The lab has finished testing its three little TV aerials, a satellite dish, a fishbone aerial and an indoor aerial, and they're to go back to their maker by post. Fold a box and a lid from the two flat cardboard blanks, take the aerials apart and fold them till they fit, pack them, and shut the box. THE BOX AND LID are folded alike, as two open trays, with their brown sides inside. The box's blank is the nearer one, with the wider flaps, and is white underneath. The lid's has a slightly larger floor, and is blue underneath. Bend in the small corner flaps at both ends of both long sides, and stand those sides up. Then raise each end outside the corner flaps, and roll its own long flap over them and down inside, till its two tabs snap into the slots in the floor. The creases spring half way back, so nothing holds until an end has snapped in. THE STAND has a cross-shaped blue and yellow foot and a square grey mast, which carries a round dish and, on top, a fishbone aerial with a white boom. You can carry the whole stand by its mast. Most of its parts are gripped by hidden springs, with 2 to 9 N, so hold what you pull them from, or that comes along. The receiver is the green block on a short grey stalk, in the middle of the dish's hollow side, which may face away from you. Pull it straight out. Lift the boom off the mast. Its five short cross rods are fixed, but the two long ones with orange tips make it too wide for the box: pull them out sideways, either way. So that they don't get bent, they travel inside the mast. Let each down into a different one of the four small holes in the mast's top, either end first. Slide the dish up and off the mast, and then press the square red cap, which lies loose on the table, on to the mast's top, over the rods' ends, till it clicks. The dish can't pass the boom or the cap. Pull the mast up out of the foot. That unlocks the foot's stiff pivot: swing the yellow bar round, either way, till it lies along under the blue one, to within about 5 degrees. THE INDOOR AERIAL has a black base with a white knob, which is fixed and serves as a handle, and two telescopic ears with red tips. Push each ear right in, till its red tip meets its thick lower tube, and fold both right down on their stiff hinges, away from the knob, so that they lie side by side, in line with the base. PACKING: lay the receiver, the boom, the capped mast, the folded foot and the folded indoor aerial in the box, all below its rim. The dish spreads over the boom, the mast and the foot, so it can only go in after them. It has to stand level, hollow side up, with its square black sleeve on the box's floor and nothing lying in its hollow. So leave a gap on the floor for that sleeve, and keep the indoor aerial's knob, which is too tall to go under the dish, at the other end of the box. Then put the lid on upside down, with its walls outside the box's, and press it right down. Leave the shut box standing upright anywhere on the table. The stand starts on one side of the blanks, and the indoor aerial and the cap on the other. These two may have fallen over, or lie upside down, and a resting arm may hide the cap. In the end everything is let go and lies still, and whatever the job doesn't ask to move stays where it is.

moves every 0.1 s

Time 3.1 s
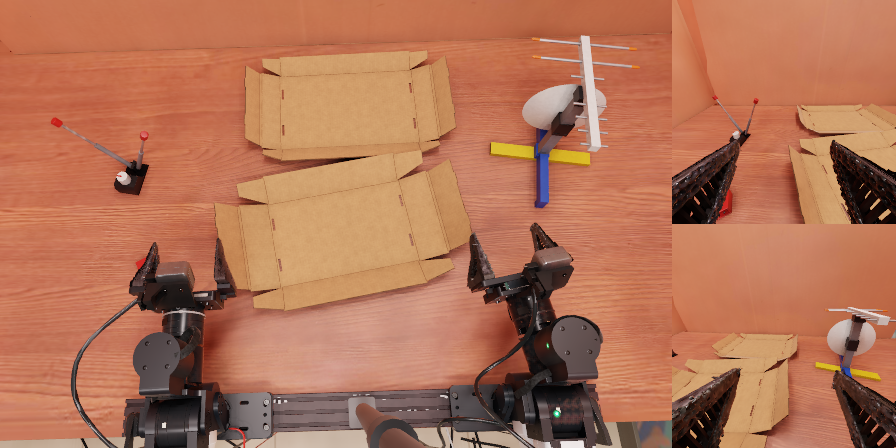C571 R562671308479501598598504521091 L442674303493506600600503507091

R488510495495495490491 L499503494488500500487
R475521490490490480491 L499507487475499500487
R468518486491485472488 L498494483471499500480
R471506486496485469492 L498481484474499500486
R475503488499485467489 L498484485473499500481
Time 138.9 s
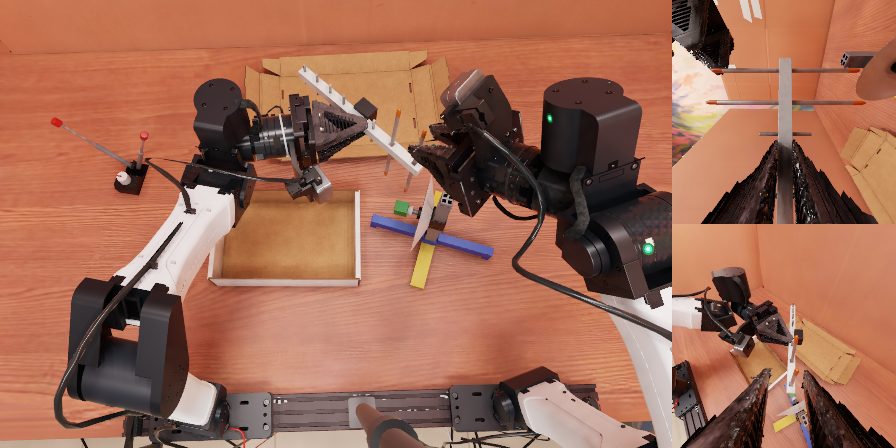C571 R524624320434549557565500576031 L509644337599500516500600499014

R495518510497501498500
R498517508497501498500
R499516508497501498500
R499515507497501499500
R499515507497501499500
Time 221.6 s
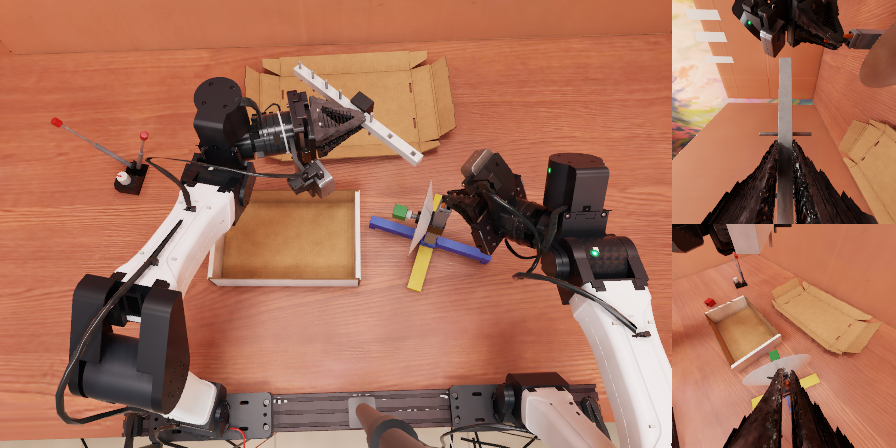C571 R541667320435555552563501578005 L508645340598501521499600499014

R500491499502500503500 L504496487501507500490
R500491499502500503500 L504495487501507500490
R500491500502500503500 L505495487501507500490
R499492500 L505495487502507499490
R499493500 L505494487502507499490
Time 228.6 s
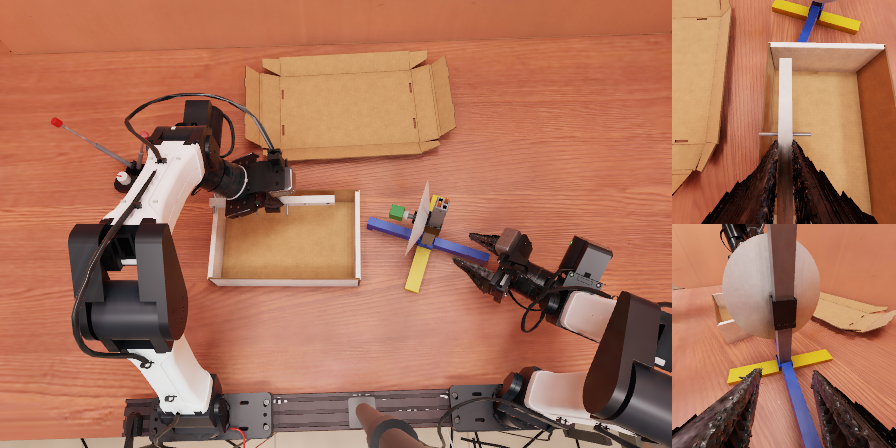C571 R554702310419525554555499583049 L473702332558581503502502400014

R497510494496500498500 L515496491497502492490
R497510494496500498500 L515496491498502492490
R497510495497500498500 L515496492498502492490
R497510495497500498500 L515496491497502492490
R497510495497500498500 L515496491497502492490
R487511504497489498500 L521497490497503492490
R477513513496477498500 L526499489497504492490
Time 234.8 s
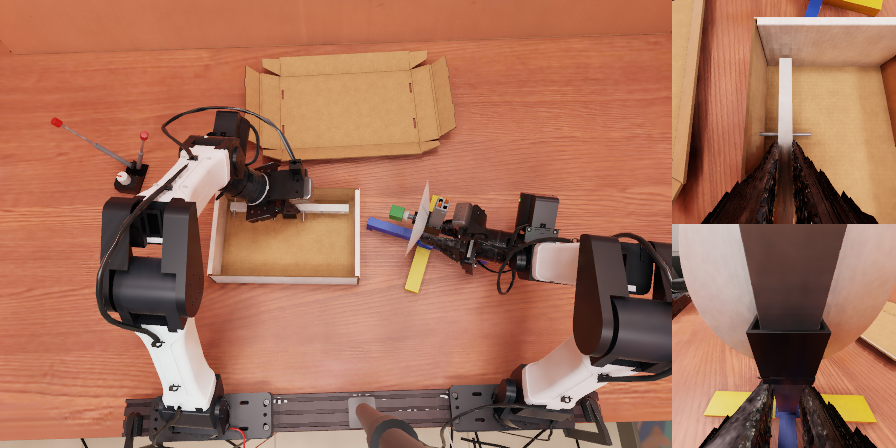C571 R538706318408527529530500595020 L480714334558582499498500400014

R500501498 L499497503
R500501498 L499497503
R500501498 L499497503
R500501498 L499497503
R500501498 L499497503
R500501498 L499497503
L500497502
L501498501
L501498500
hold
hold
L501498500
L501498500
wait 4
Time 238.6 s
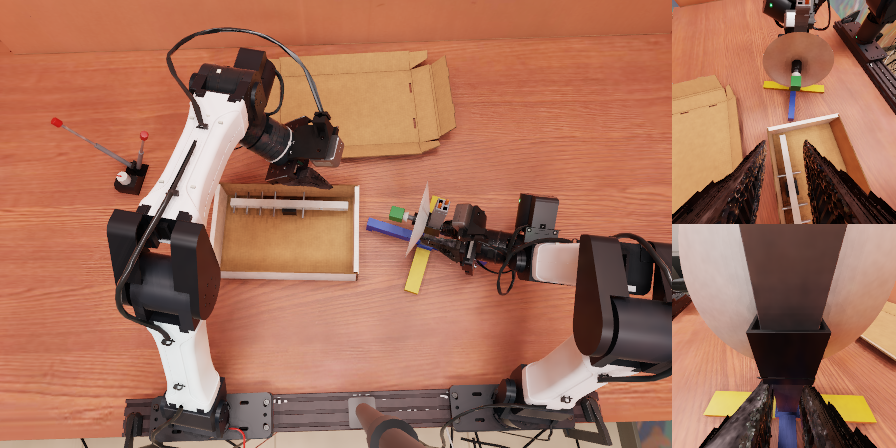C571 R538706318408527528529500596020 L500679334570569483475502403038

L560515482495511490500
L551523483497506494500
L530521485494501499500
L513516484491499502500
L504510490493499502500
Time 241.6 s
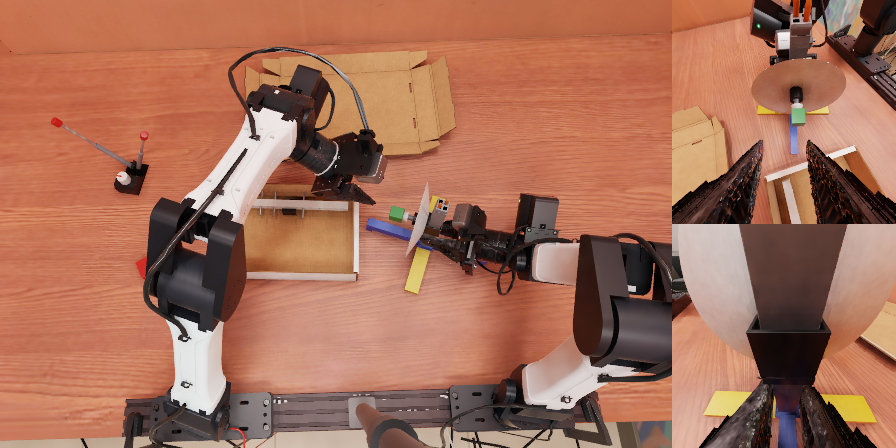C571 R538706318408527528529500596020 L516687330574563478468504405045

L514515479496499503500
L514507480498499503500
L512503487
L511505487500499503500
L508505488499499504500
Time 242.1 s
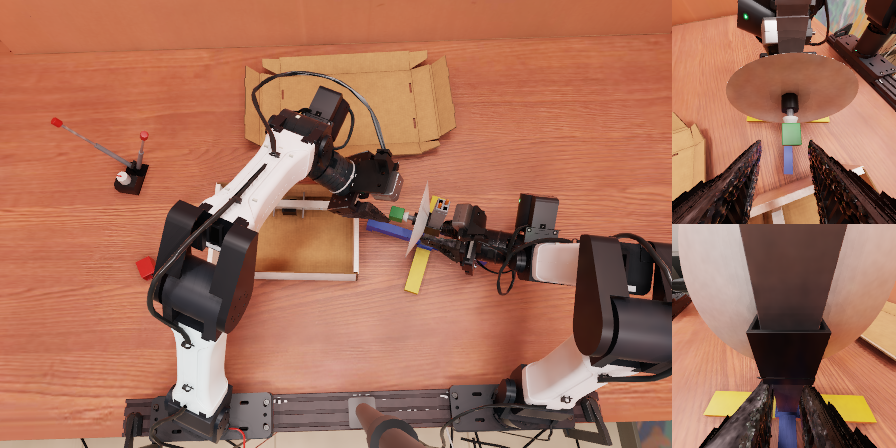C571 R538706318408527528529500596020 L523692325574562476468502405047

L506506490499499504500
L506505492500499503500
L506505492500499503500
L506505492500499503500
L505506492500500503500
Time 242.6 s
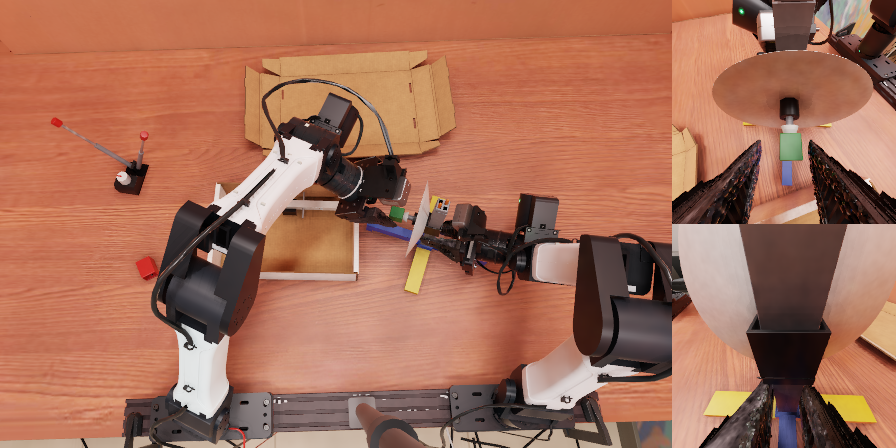C571 R538706318408527528529500596020 L525694324575562476469502405047

L505506492500500503500
L504505493500500503500
L502505493500500504500
L500505494500499504500
L499504495500499504500
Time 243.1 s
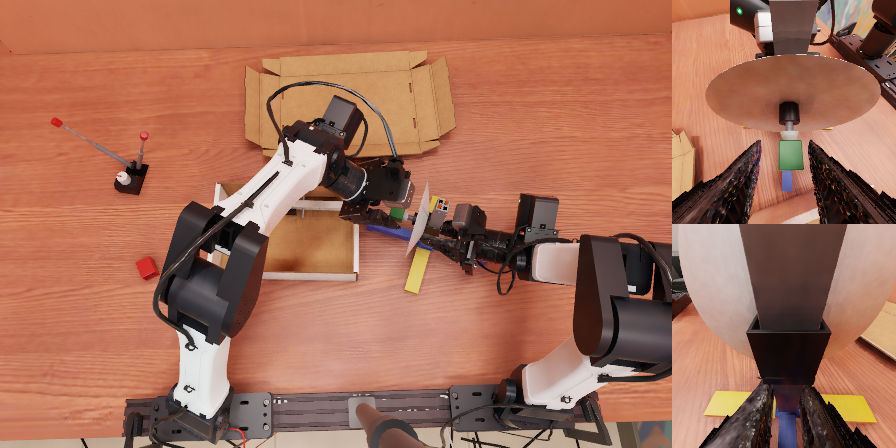C571 R538706318408527528529500596020 L527694323574562476469502405047

L499504494500500503500
L499503495500500503500
L500503494500500503500
L500503494500500503500
L500503494500500503500
L500503494500500503500
L500503495500500503500
L499501496
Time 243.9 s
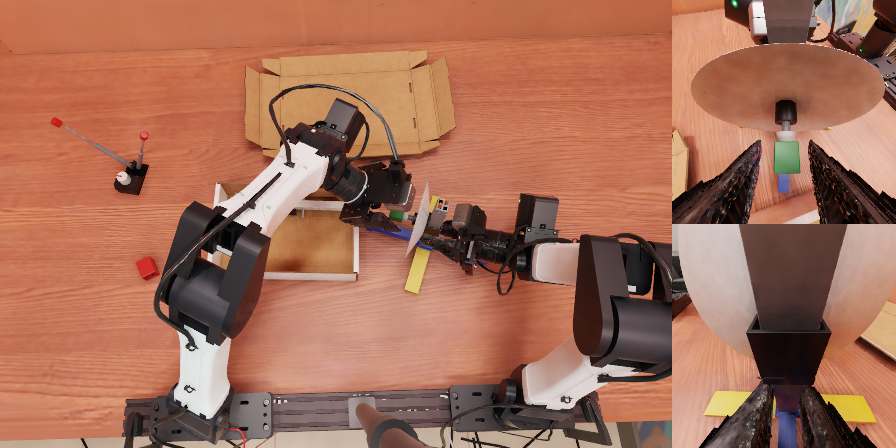C571 R538706318408527528529500596020 L527696322573563476469500405047

L499499498
L499499499
L499498499
L499498499
L499498499
L499498499
L499498499
L499498499
L500497499
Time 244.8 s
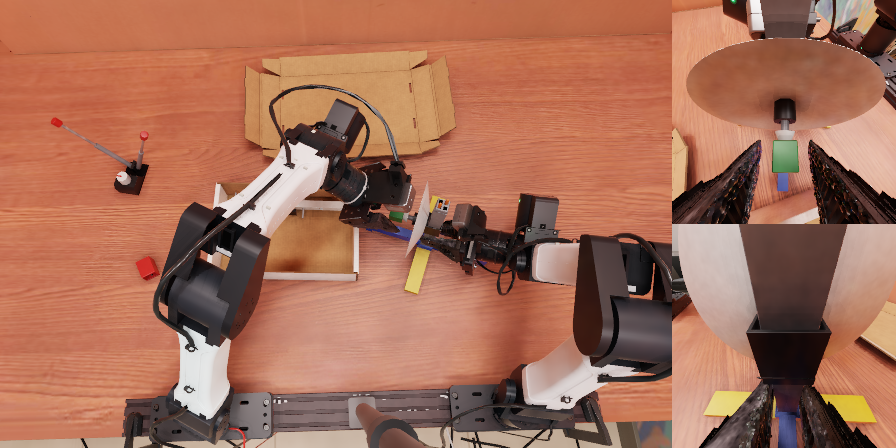C571 R538706318408527528529500596020 L526696322573564476469500405047

L500498499
hold
hold
hold
L500500499500500500460
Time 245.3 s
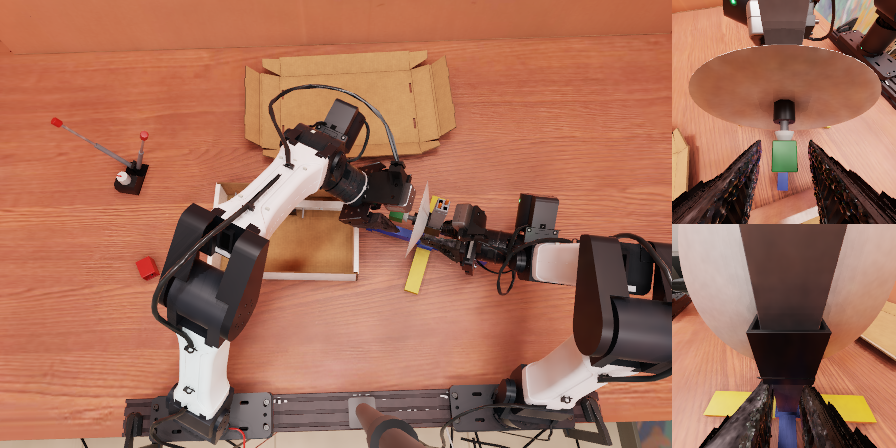C571 R538706318408527528529500596020 L526695322573565476469500405037

L500500500500500500460
L501500500500500500475
L501500500500500500482
L501500500500500500482
L501500500500500500482
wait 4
L490500504
L480499507
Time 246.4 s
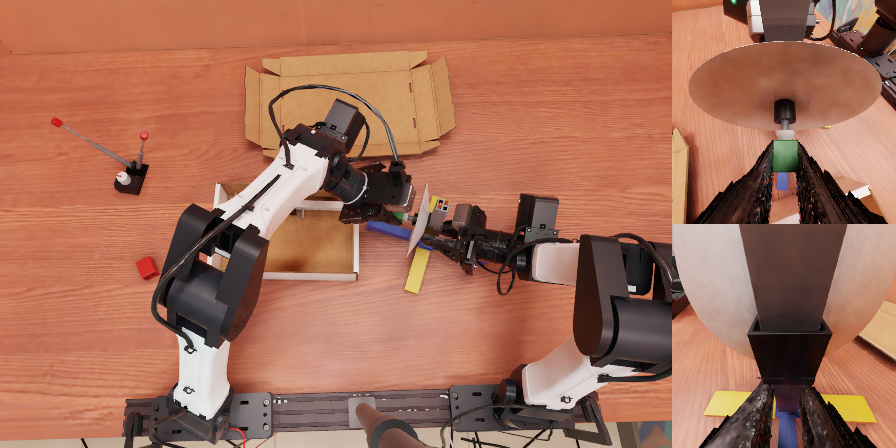C571 R538706318408527528529500596020 L526695322573565476469500405019

L472499511
L464498515
R503500503 L458498520503499500490
R507500506 L453498525504498500490
R512500508500504500490 L440500528506489510490
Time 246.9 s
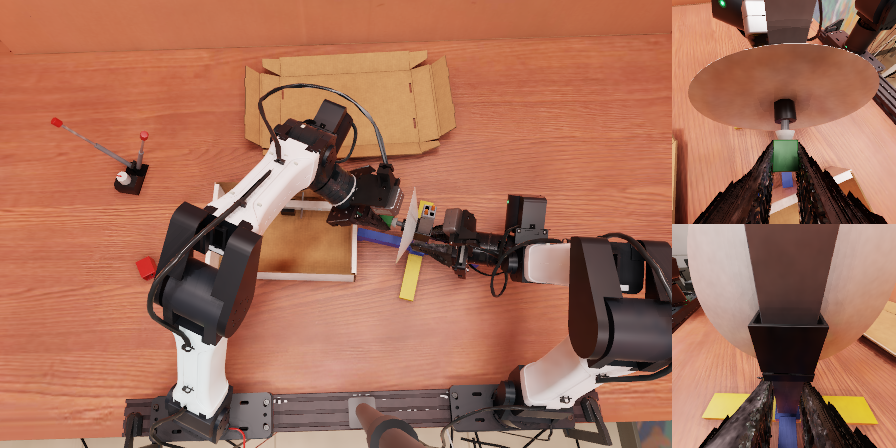C571 R533705315406526521522501597020 L521695319571564471466496406019

R515502510499506499490 L427503530509481521490
R516503511500507498490 L412506529511473533490
R518504511500508497490 L397509529512467543490
R521506514500510496490 L399522534512469542490
R526509517500512494490 L400536538512472542490
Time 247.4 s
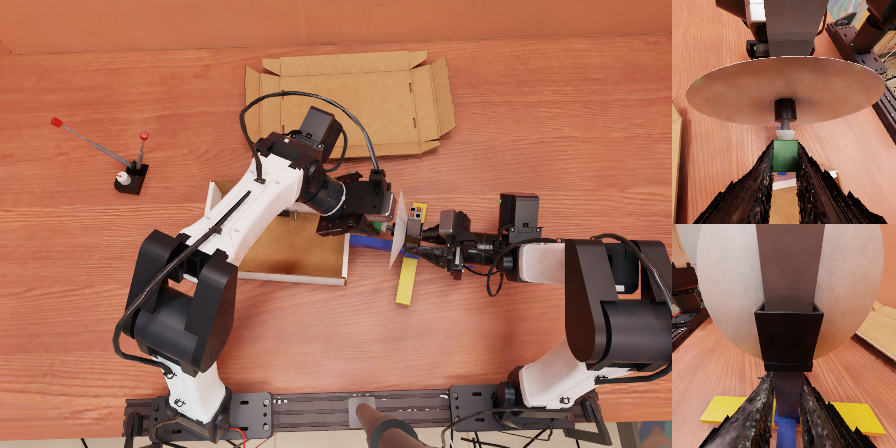C571 R530703313403521516516501599020 L516692316568571481478495403019

R529513518498513493490 L404538541511475539490
R529512518499513493490 L405536541509477538490
R528510519500513494490 L406534540509478538490
R528510519501513494490 L406534540509479538490
R528511518500513494490 L406534540509479538490
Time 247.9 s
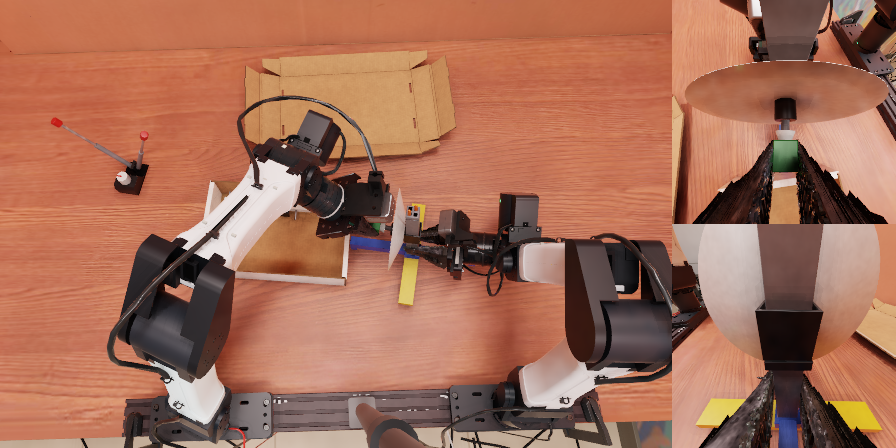C571 R530703313404522516517502599020 L516692316568571483480495402019

R528511517500513494490 L406534540509479538490
R528511517500513494490 L406534540509479538490
R528511517500513494490 L406534540509479538490
R528511517500513494490 L406534540509479538490
R528511517500513494490 L406534540509479538490
R528511517500513494490 L406534540509479538490
R528511517500513494490 L406534540509479538490
R528511517500513494490 L406534540509479538490
R528511517500513494490 L406534540509479537490
R528511517500513494490 L406534540509479537490
R528511517500513494490 L406534540509479537490
R528511517500513494490 L406534540509479538490
R528511517500513494490 L406534540509479537490
R528511517500513494490 L406534540509480537490
R528511517500513494490 L406534540509480537490
R528511517500513494490 L406534540509480537490
R529511517500513494490 L500500500500500500490
R528511517500513494490
R527511517500512494490 L494502503
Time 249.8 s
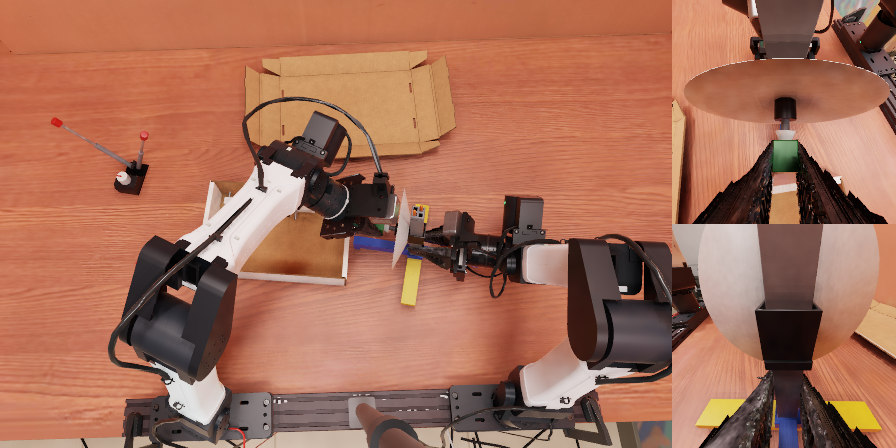C571 R531703313404521518518502598020 L517692316568572484480497402019

R522511518499511493490 L489503505499497503490
R522510519500511493490 L489503506499497502490
R521510520500511493490 L489503506499497502490
R521511519499511493490 L490503506499497503490
R520511518499511493490 L490503506498497503490
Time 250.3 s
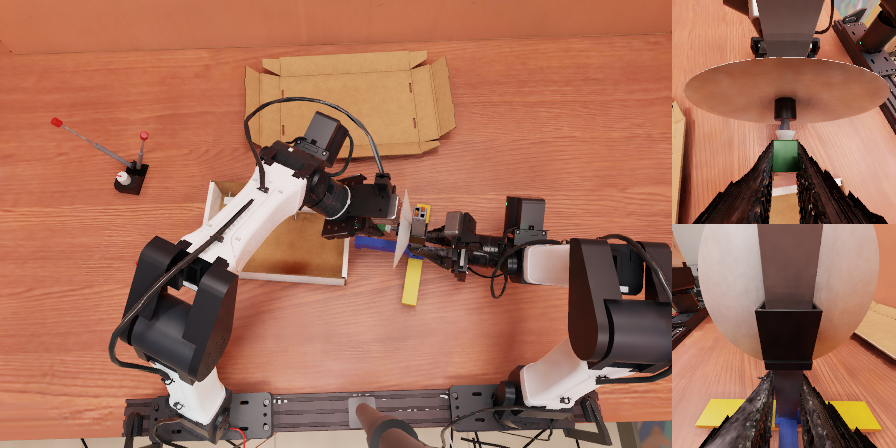C571 R532703313404521518519502598020 L518692316568572484480497402019

R520511519499510493490 L491503507499497503490
R520511519499510493490 L492503507499497502490
R520510519499510493490 L492503508499497502490
R519510520500510493490 L493503508499497502490
R519510520499510492490 L493503508498497502490
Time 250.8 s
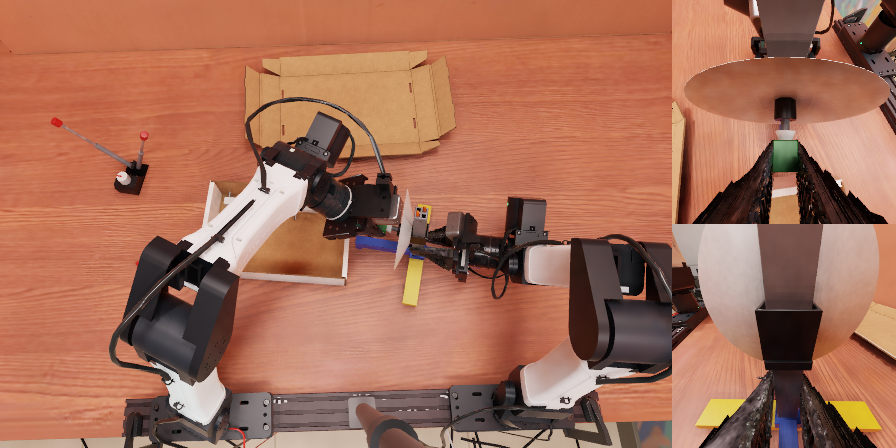C571 R532703313404520519519502598020 L518692316568572484480497402019

R519510519499510493490 L494503508499497502490
R520510521500509493490 L497504512499498502490
R520511522500509494490 L500504515499499501490
R520511523501508495490 L502505518499499500490
R519510523501507496490 L503505520499499499490
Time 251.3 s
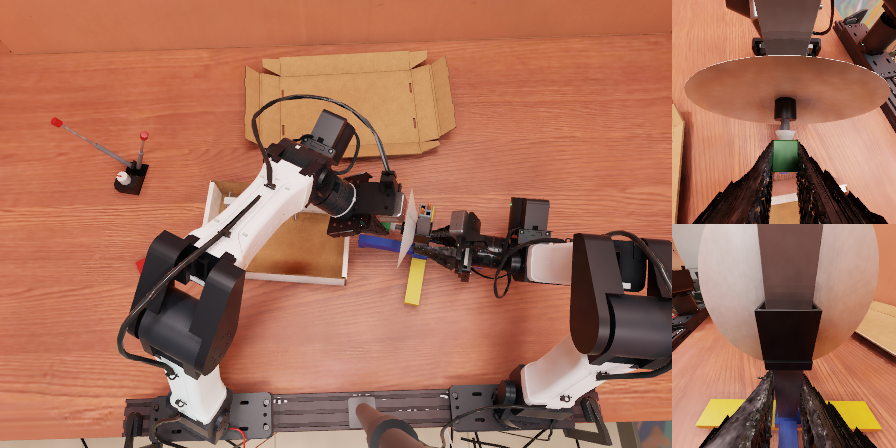C571 R534704313404519520521505598020 L520693317568571483479497402019

R518510522502506496490 L504505520499500498490
R517510521504505496490 L504506521
R514510519505504496490 L505506520499500497490
R513509518506503496490 L507506520500501496490
R512509517506503496490 L507506519499501497490
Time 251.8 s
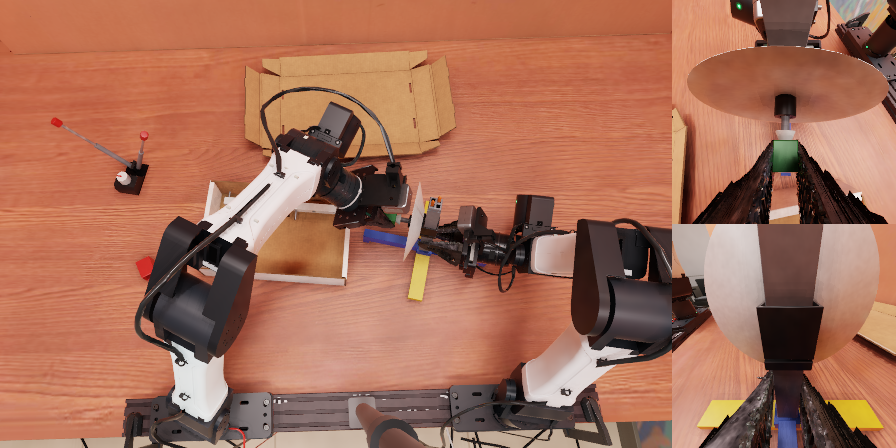C571 R537705316404516521522506597020 L523694321569570481478495403019

R511508516506502496490 L506506519500501497490
R510508514505502496490 L506506519
R508508513506501496490 L506506519501500497490
R508508512506501496490 L506506519
R507508511506501496490 L506506519500500497490
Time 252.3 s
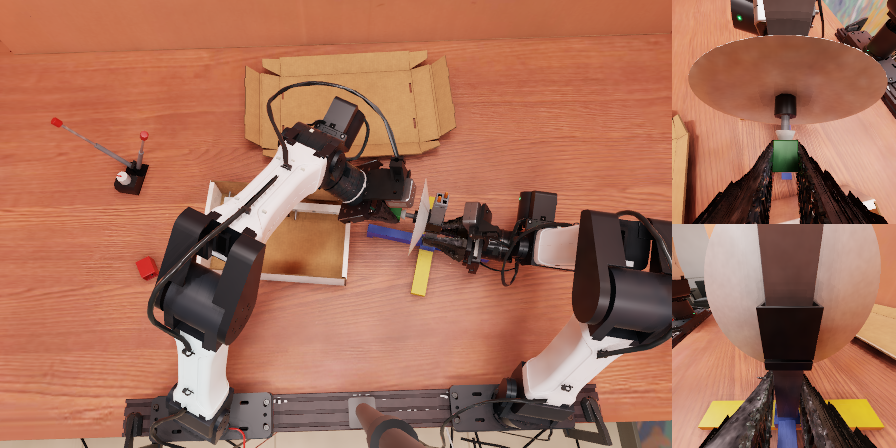C571 R539705318404514522523506597020 L525695323570568479476495403019

R506508510505501496490 L505506518
R504508508505500496490 L503506516
R503507507504500496490 L502505515
R503507507504500496490 L501505515
R503507507504500496490 L501505515
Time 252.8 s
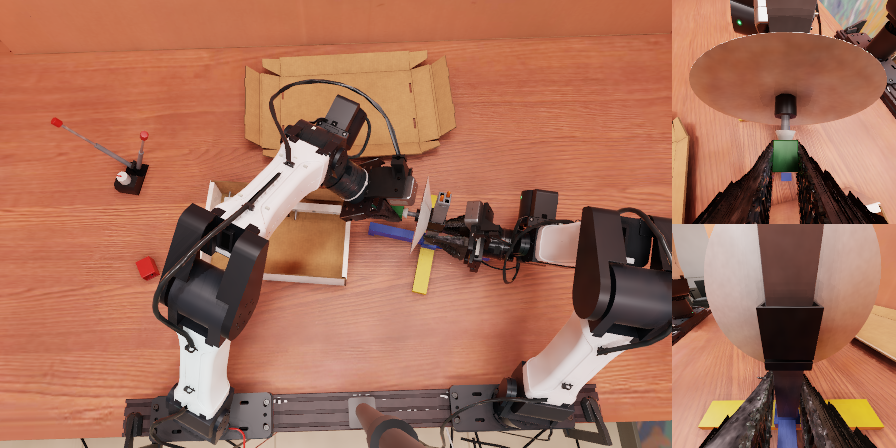C571 R539705319403514522523505597020 L526695324571567478475495403019

R503507507504501496490 L501505515
R502507507504501496490 L501505515
R502508506503501496490 L501505515
R502507504503500496490 L500505512
R502507503503500497490 L499505511
